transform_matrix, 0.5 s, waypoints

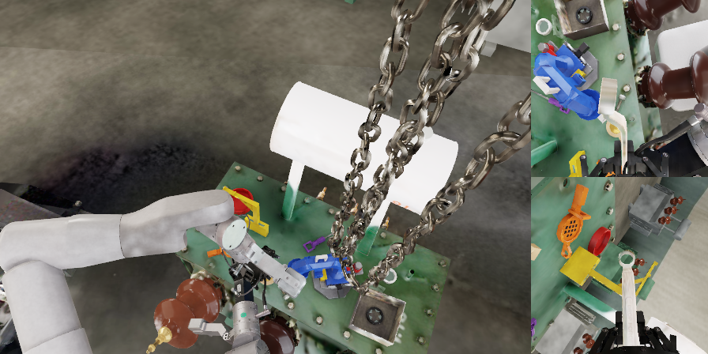R 408 190 176, 81 49 -33, 0 56 83, 16. L 389 109 232, 9 -35 -93, -97 17 -16, 6. Camera 149 0 1107, 47 22 -86, 43 -90 0
right matrix: -0.593 -0.004 0.805 0.408 0.668 0.556 0.494 0.190 -0.450 0.831 -0.328 0.176; gripper: 0.016
left matrix: -0.218 -0.972 0.089 0.389 -0.922 0.175 -0.346 0.109 0.320 -0.158 -0.934 0.232; gripper: 0.006

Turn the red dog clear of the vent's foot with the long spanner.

right matrix: -0.592 -0.009 0.806 0.408 0.668 0.553 0.498 0.191 -0.450 0.833 -0.322 0.177; gripper: 0.000
left matrix: -0.216 -0.972 0.092 0.390 -0.922 0.172 -0.347 0.109 0.321 -0.160 -0.933 0.232; gripper: 0.052
